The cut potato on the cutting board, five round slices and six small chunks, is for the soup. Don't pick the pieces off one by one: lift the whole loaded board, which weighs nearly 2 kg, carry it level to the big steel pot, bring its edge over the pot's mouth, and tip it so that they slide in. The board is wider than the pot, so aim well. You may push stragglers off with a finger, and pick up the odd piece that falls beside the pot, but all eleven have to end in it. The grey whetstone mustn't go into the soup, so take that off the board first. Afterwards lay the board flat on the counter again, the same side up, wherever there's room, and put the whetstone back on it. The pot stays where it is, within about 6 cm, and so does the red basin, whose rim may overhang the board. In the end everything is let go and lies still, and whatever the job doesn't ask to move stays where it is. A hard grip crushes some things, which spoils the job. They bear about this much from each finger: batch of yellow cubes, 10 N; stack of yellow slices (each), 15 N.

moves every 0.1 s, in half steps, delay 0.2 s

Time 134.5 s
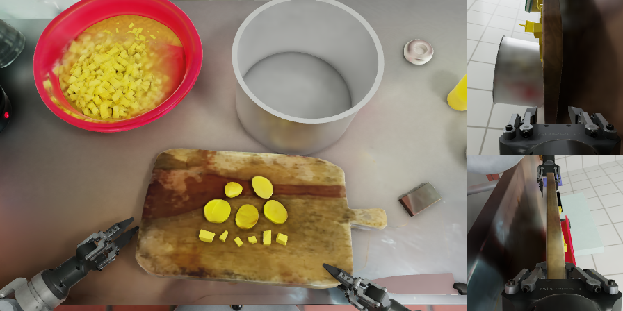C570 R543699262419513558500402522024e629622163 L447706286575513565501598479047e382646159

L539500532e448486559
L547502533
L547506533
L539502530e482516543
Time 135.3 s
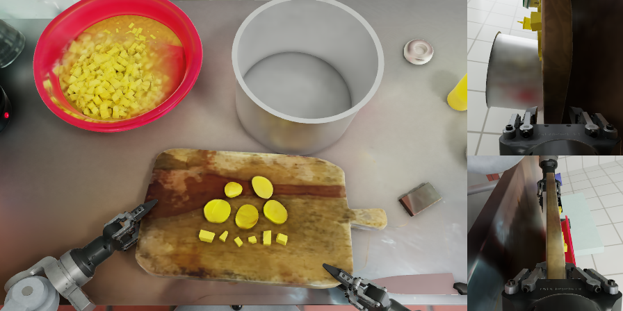C570 R543699262419513558500402522024e629622163 L459708297575513565501598479047e374649172

L503498503500500500460
L503498500499500498463
L502500499500500500477
L502500499500500500477
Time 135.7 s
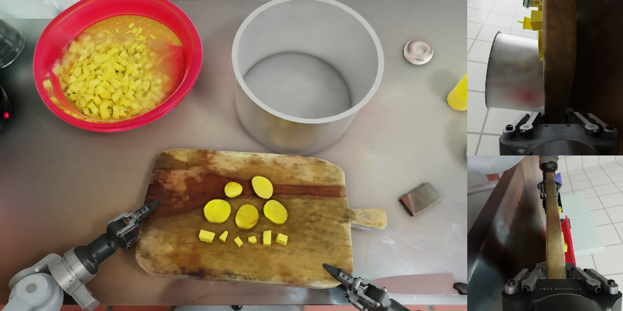C570 R543699262419513558500402522024e629622164 L460708297574513565501598479024e374650173

L503500500500500500477e495496507
Le495496507
hold
hold
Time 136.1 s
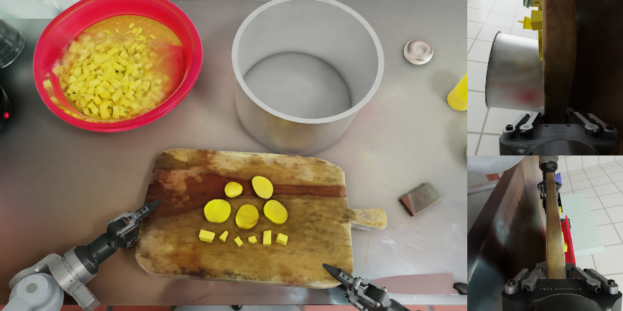C570 R543699262420513558500402522024e629622163 L460708297574513566501598479024e374650173

hold
R500496497 L502494499502500499490
R499494496503500500490 L503488497506500498490
R499490490508502501490 L503476492509500498490
R498486486511502501490 L505462490513500497490
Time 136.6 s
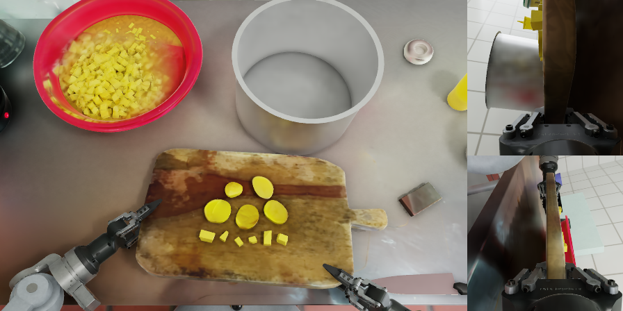C570 R543699261419513558500402522024e628621163 L460708297574513566501598479024e374649173

R501478483514502501490 L505446488516500497490
R501474480515502502490 L505438485519502497490e498476486
R501466480517502501490 L507428486521502497490e497474484
R503460482517502501490 L507422486521502497490
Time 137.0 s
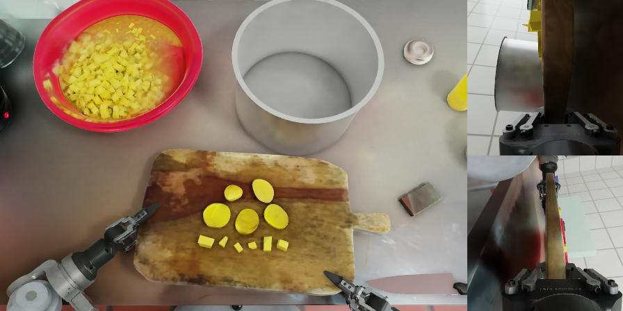C570 R543695257420506559500401511025e625620158 L460700293575507566501599489024e375646169

R502448485516502500490e459486450 L506412489519500497490
R501442489514502501490e451484444 L506408492517500496490
R502430493511504501490 L507400496516502497490
R502424496508504501490 L507398499513502497490
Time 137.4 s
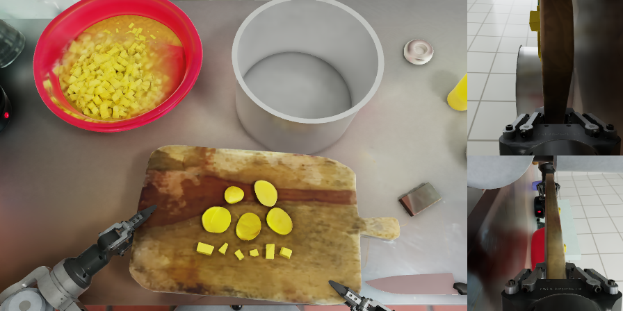C570 R543687253420501560500400502025e620616152 L460689291575501566501600498024e375641165

R503418500507502499490 L510394502510502496490
R505416503506502500490e439464452 L511394506507502496490
R512414514506504500490e434472449 L520394520507504496490
R520416523504508499490 L528396532507504496490
